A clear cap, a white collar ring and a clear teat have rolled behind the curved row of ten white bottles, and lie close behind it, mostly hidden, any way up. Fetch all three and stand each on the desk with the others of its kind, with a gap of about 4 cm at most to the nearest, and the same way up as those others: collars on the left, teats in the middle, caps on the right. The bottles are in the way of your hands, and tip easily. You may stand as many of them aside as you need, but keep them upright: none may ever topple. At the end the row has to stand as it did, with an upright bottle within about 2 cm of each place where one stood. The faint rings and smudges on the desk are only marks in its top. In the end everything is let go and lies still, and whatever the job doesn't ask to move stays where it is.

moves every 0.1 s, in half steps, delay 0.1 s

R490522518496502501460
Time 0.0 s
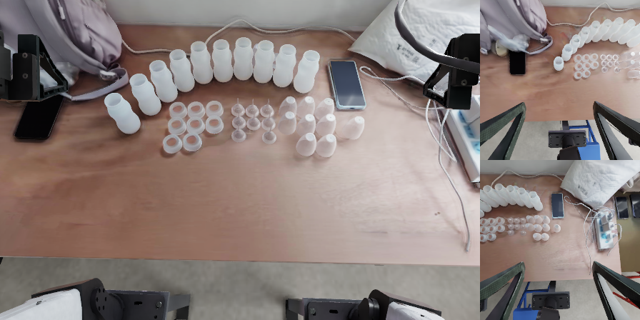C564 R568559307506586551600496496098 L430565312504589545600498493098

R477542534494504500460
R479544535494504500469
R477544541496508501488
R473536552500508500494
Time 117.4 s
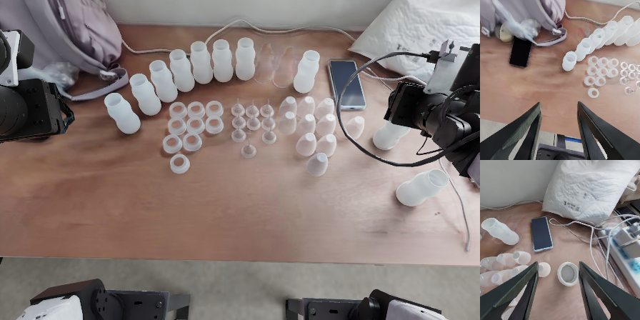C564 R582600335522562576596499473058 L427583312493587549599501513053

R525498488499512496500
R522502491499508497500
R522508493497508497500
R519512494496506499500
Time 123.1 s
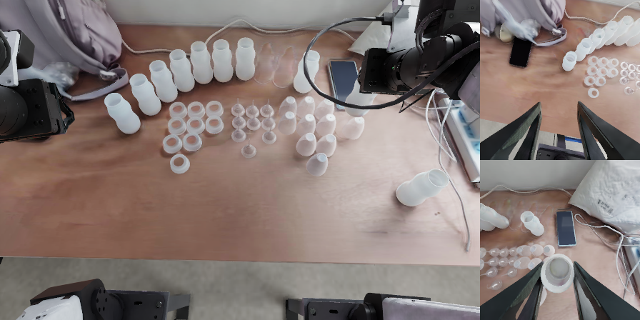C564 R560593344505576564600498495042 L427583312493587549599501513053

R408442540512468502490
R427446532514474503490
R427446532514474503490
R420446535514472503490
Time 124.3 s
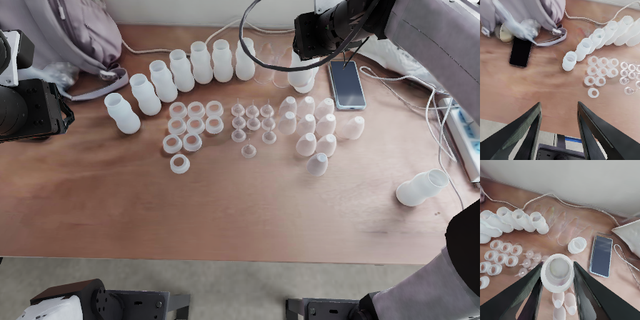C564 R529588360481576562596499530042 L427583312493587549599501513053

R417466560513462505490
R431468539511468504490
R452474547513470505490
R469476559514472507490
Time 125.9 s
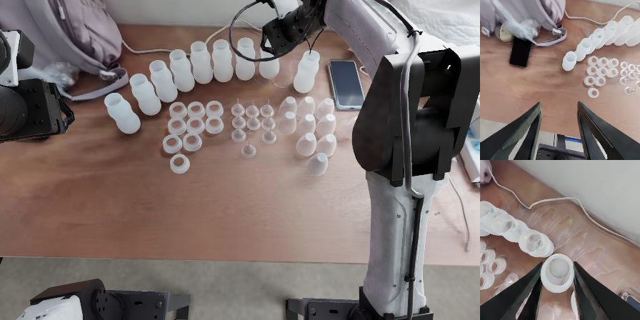C564 R516614384461578549579501561042 L427583312493587549599501513053

R485470507516498503490
R485472505513498505490
R487476500509498503490
R486482497509498503490
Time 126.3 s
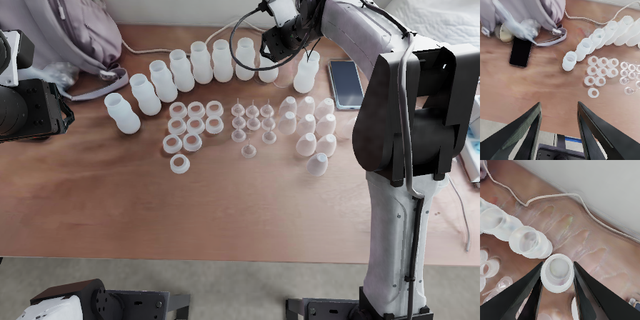C564 R515614386460575553579499561042 L427583312493587549599501513053

R488486498508496503490
R489492496506498502490
R489496496506498502490
R489496494
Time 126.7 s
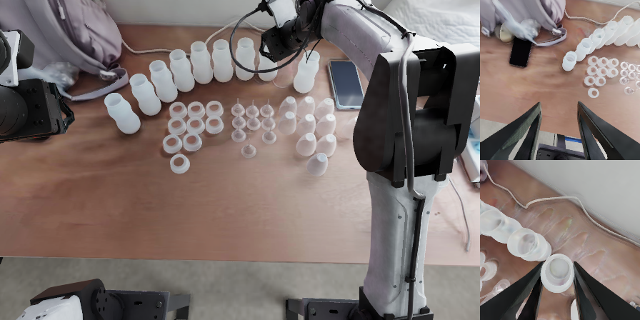C564 R515614387460573555579498561042 L427583312493587549599501513053

R491496490
R491496490
R491496490
R491494490
R491496490
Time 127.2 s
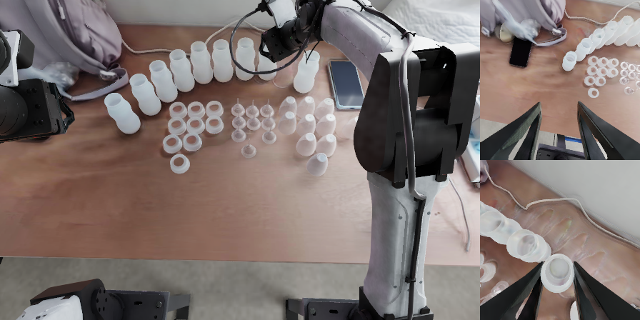C564 R515614387459572556579498561042 L427583312493587549599501513053

R491496490
R490496492
R492496493
R491496495
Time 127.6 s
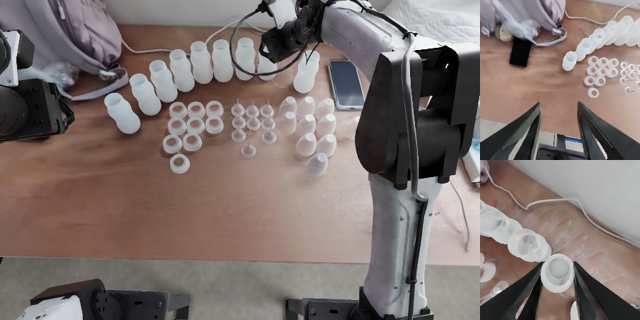C564 R515614387459572556579497561042 L427583312493587549599501513053

R493496495
R493496495
R495496496
R494496498
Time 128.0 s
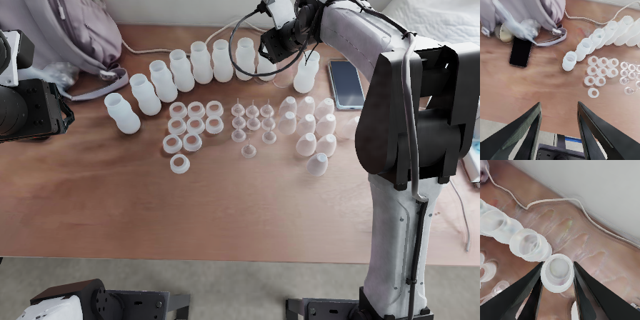C564 R515614387460572556579497561042 L427583312493587549599501513053

R498496499
R497494501
R497496501
R499494502
R499494502
R497494501
R497494501
R499494502
R499500502
R500504500499500502490
R500504500
R502504501
R502504501500500500518
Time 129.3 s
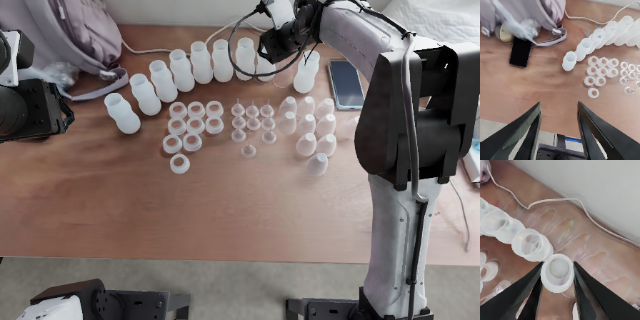C564 R514614386459572555579498561042 L427583312493587549599501513053

R502502501500500500518
R502502501500500500514
R504498506
R506454513508502501500
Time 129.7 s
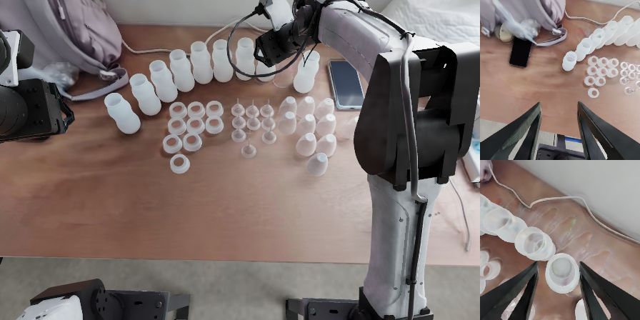C564 R513615385458573554579499562059 L427583312493587549599501513053

R506412519513502500500
R509378516515504501500
R512354519520506503500
R535388491513514500500
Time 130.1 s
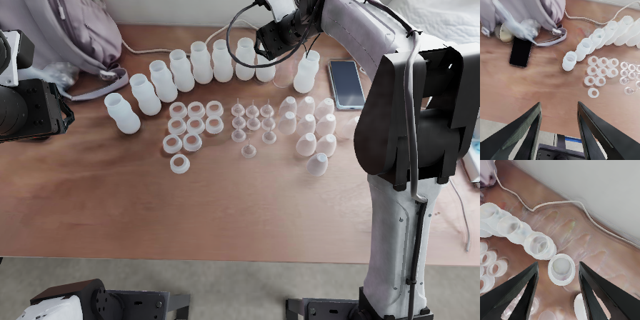C564 R513607385459574553579500562059 L427583312493587549599501513053

R557412471510522497500
R569432454504528495500
R581456450504534495500
R586474449506536496500
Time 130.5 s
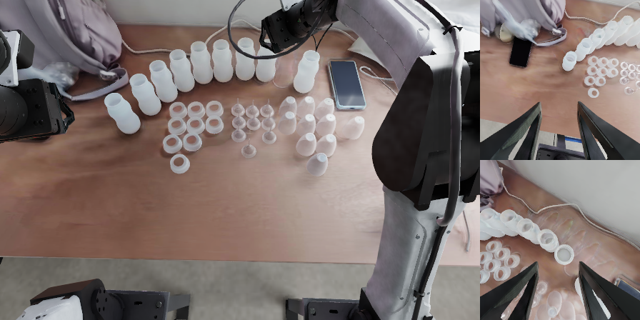C564 R518599377463574556583500555059 L427583312493587549599501513053

R588484444504538495500
R571480459504532495500
R573474462510532495500
R576472459515534495500
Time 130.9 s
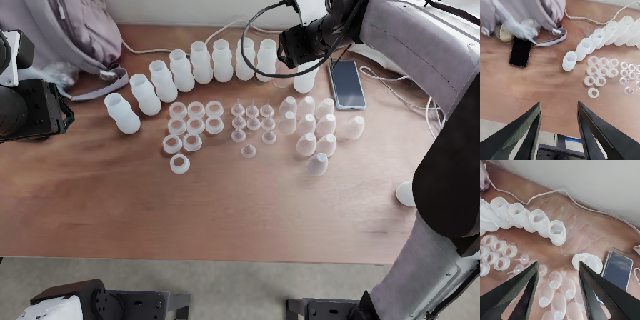C564 R527600368472575560590500543059 L427583312493587549599501513053

R585474445515536495500
R575470461512532496500
R575472461512532496500
R577476457514534496500
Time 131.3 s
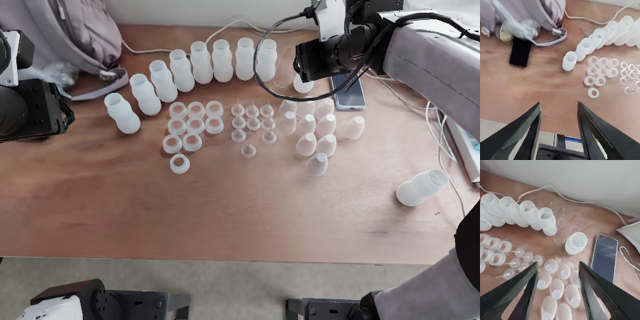C564 R536599358480573566595498531059 L427583312493587549599501513053

R583480444514536496500
R568476464512530496500
R568476464512530496500
R572480457512532496500
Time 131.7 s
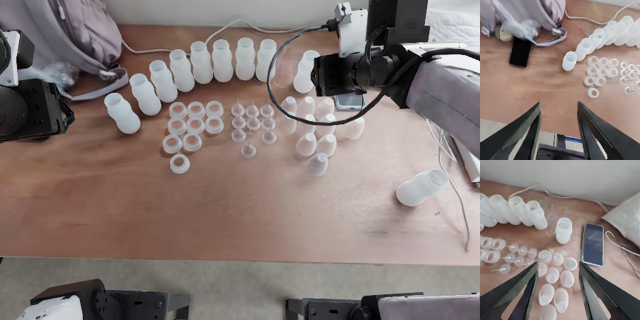C564 R543598350488570570598497519059 L427583312493587549599501513053

R584484442512536496500
R568478462512530496500
R566478462512530496500
R571484455510532495500
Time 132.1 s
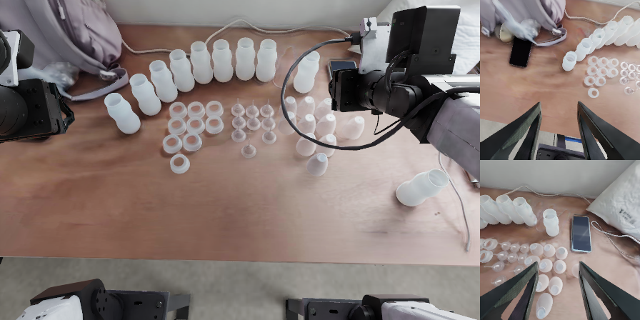C564 R551597342496568573600497508059 L427583312493587549599501513053

R581486439510538495500
R568482458511530493500
R566486457508530494500
R568492450506532496500
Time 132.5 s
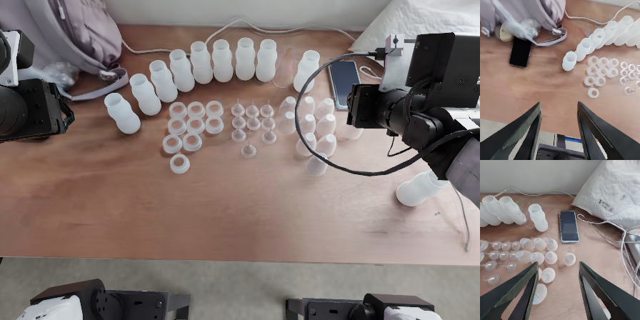C564 R559597333506566575600497495059 L427583312493587549599501513053

R578496436506534496500
R565492447506530496500
R565494447506530496500
R569496442504532495500
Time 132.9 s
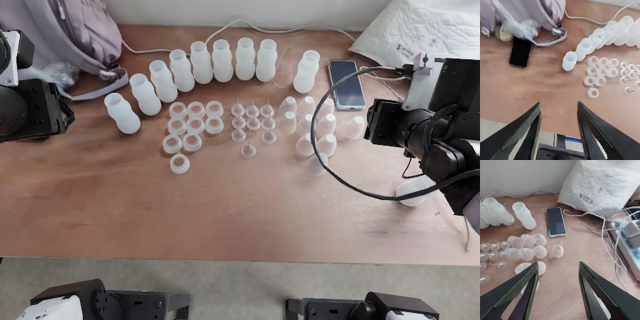C564 R568596323516564575598497482059 L427583312493587549599501513053

R577498432506536496500
R560494449506528496500
R559496446504526495500
R562500439503526497500
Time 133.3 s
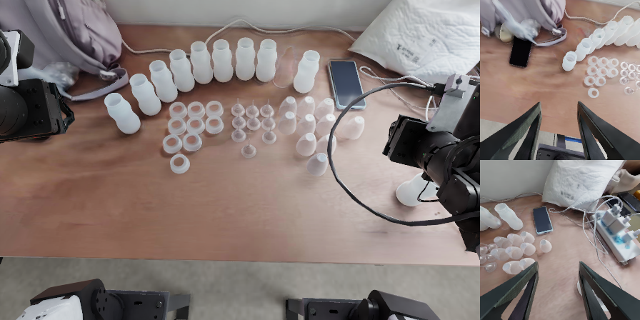C564 R576596314526562574595498469059 L427583312493587549599501513053

R564500431505528498500
R558500438505524498500
R549504450501520498500
R542510460498516499500
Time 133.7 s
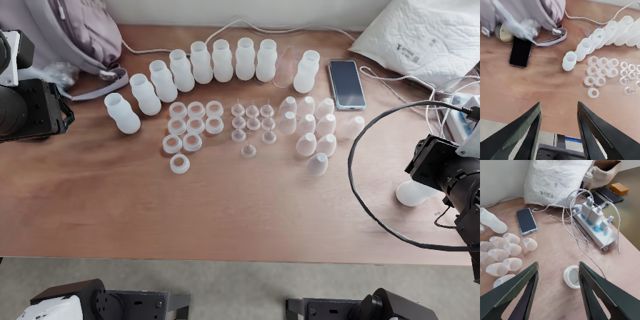C564 R586597303537560571589500454059 L427583312493587549599501513053

R532508469496512499500
R524514481494508500500
R519518490492504499500
R517522493489504500500
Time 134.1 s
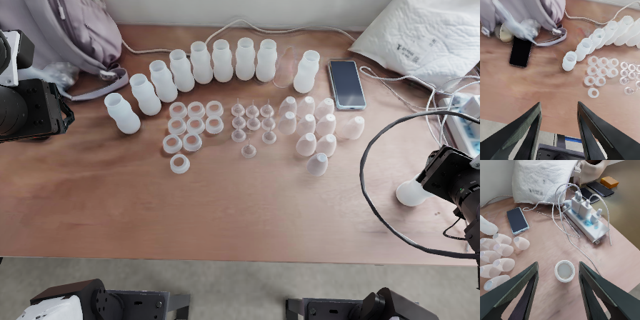C564 R589598300539562568586501450059 L427583312493587549599501513053

R517524495489504500500
R517522495489504500500
R517520493490504499500
R517516493490504499500
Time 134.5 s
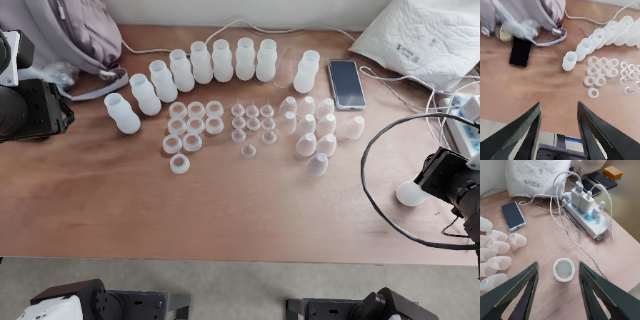C564 R590602300537567564586501449059 L427583312493587549599501513053

R517514493492504497500
R517508495495504496500
R515502495496504494500
R515500495498504495500
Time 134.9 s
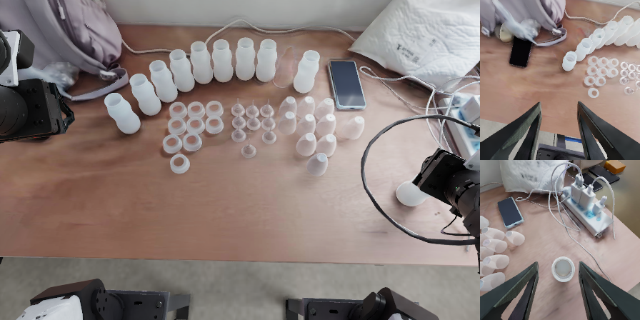C564 R590604300537569563586501449059 L427583312493587549599501513053

R515500495498504495500
R515500495498504495500
R514500496498502495500
R510500497
R507498498
R504496499
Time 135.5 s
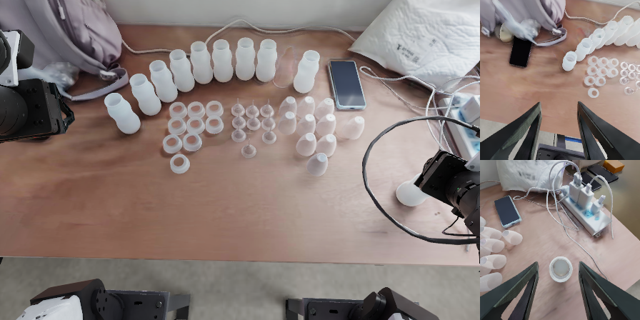C564 R591605300538569562586499449059 L427583312493587549599501513053

R504498499
R502498501
hold
hold
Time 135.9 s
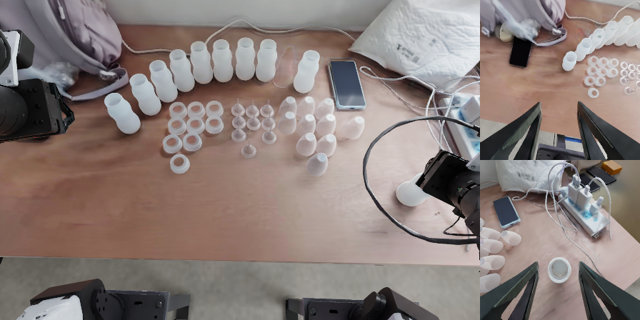C564 R592604299539569562586498448059 L427583312493587549599501513053

hold
R500520500492500504500
R500540500486500510500
R498552499481500512500
R497554497481500512500
R497540497486500510500
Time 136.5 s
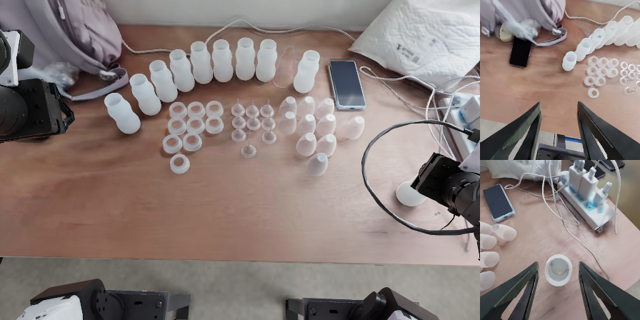C564 R592611300535575556586498448059 L427583312493587549599501513053

R497532497488500509500
R498522499492500506500
R498516499494500504500
R498508499
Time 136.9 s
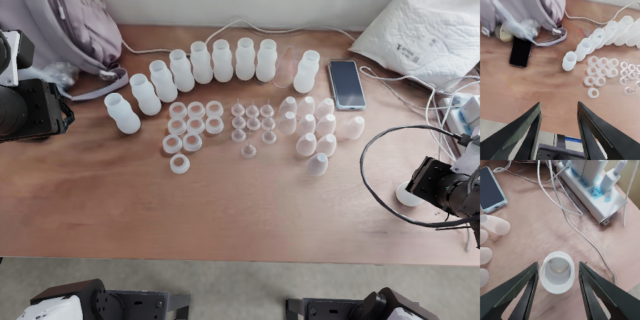C564 R592616299532580551586498448059 L427583312493587549599501513053

hold
R499500502
R499498502500500500500
R499496502500500500460
R499496502502500501460
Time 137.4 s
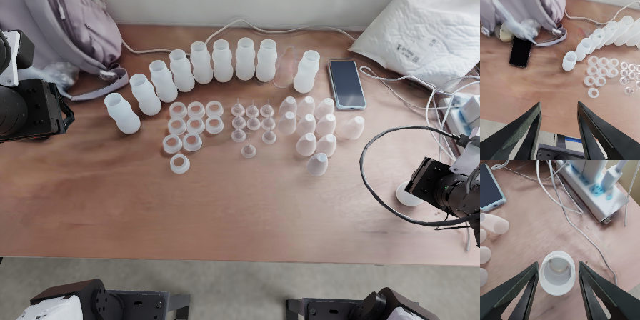C564 R592617299532580550586498448047 L427583312493587549599501513053

R499496502502500501472
R499496502502500501472
R499496502502500501472
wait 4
R506456508506500496490
R509418516511500493490
R503388527513500492490
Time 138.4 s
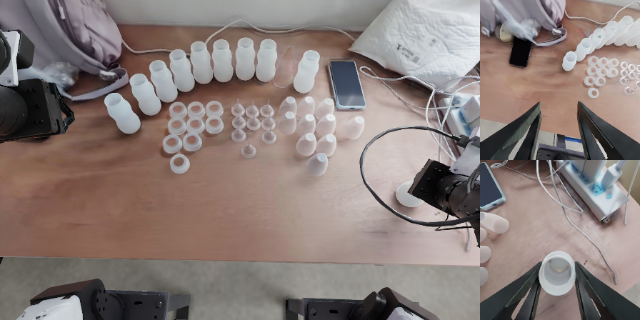C564 R591614299532581550586498448047 L427583312493587549599501513053

R496380537513498492490
R471410547508496496490
R452438557504496499490
R457462551501498503490
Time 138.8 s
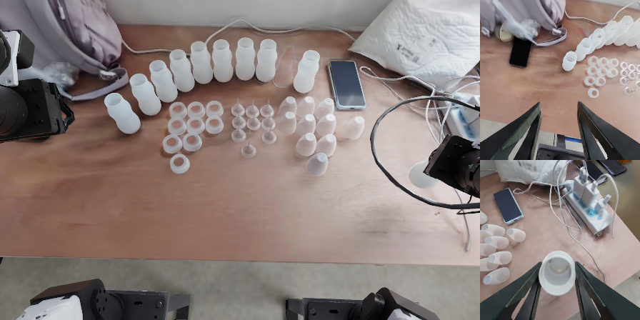C564 R587599305531577555588498452047 L427583312493587549599501513053

R461470552503500503490
R460468560506498500490
R452464570511496500490
R463468557509498499490
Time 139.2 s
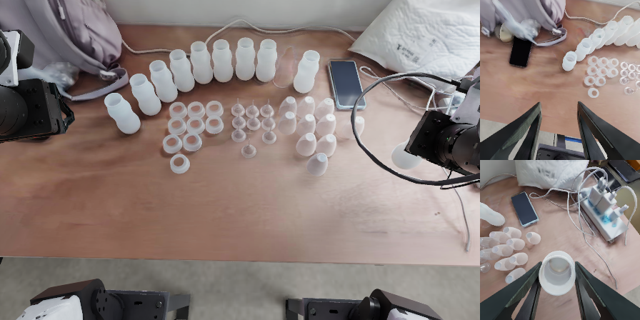C564 R579596314528577557590500457047 L427583312493587549599501513053

R463466557511498500490
R459464564511496500490
R448462575513494500490
R460468560511496500490
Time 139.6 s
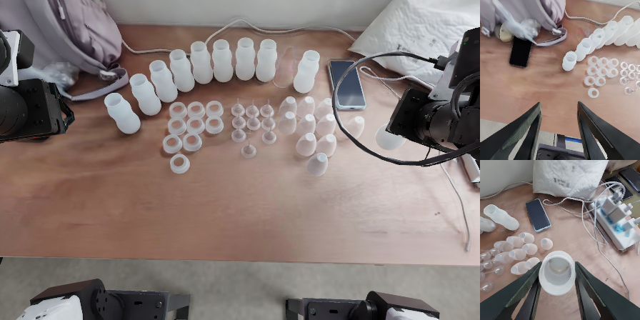C564 R573593321525576560592501460047 L427583312493587549599501513053

R458468559511496500490
R454466564511494500490
R444462576513492500490
R456468559511494500490
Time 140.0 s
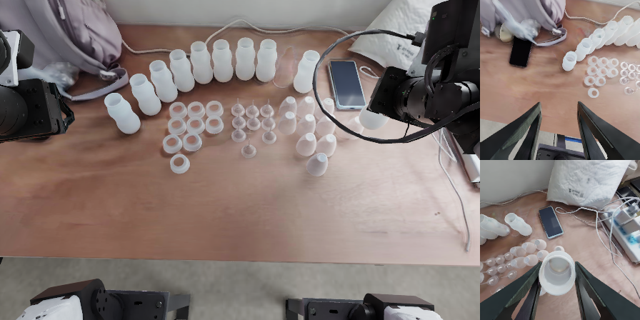C564 R566590331522573564594503465047 L427583312493587549599501513053

R456468559511494500490
R452466564511494500490
R442462575513492500490
R454470560511494500490
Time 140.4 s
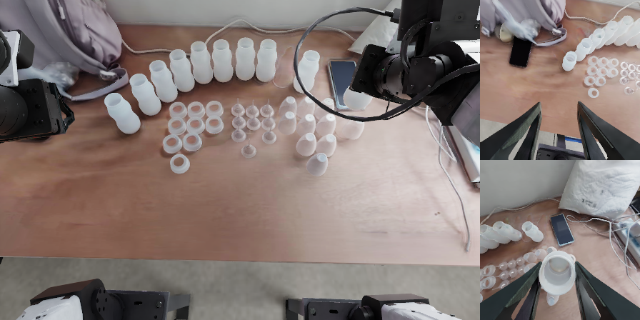C564 R557586341518570569596504471047 L427583312493587549599501513053

R454470558511494500490
R450468563511492500490
R440464574513490500490
R450472559510492501490
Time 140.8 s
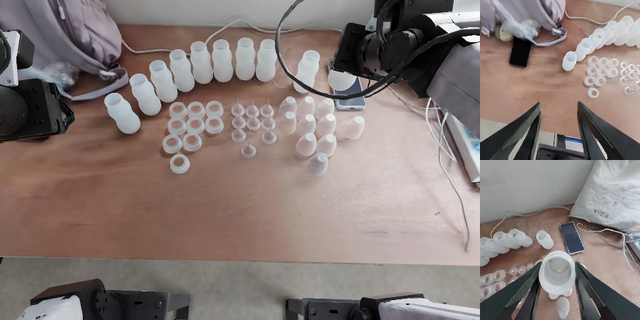C564 R551584349515568572597505475047 L427583312493587549599501513053

R449472556508492501490
R443470560510490501490
R433466570510486501490
R443476554508488501490
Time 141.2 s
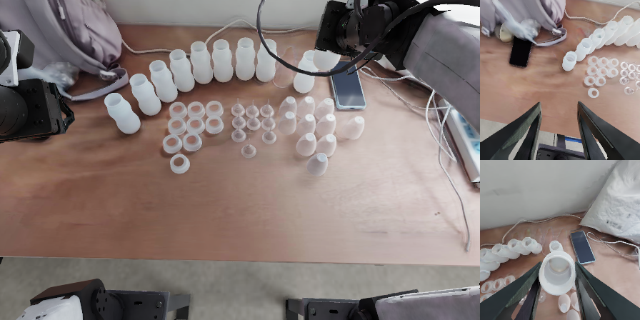C564 R543579359510564576598507482047 L427583312493587549599501513053

R440480555506486500490
R432482561506484500490
R426484567506482502490
R431512558498484499490
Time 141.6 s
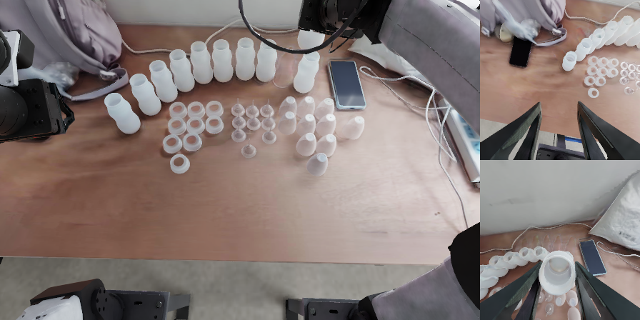C564 R536577367507562579599508486047 L427583312493587549599501513053

R442528550494486498490
R452536540492488497490
R465536526492492497490
R475530517495494496490
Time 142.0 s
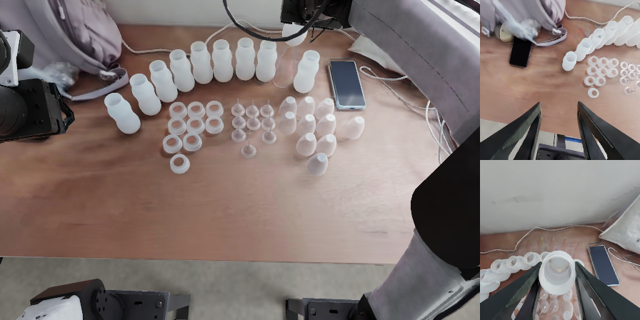C564 R530582376504564577599507490047 L427583312493587549599501513053

R481524510495496496490
R483522511497496497490
R483522511496496499490
R484522509496496499490
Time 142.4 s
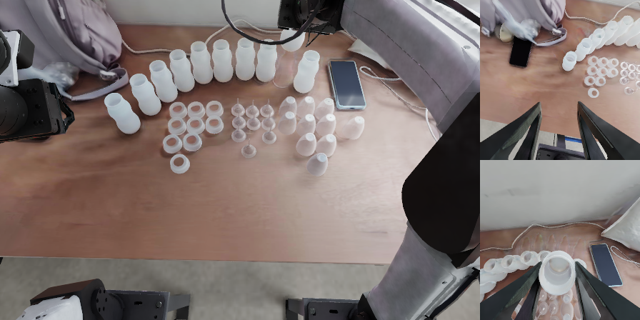C564 R530585376504566575599506490047 L427583312493587549599501513053

R486522510496496499490
R488522511496498499490
R488520511
R488516511
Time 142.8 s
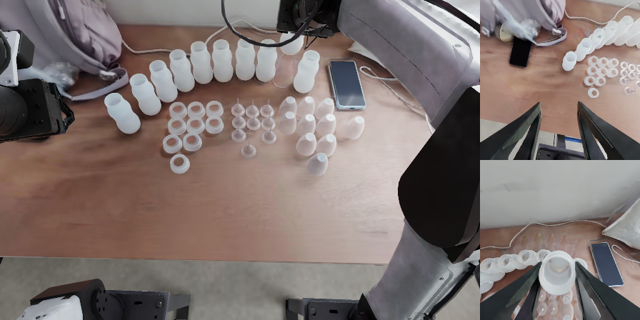C564 R530588377504567574599505489047 L427583312493587549599501513053

R488510509
R487506508
R487506508
R487506508
R488506509
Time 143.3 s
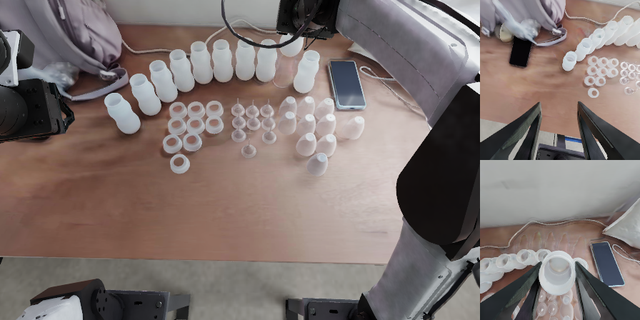C564 R530589377504568573599505489047 L427583312493587549599501513053

R488504509
R490498505
R490492503
R493494502
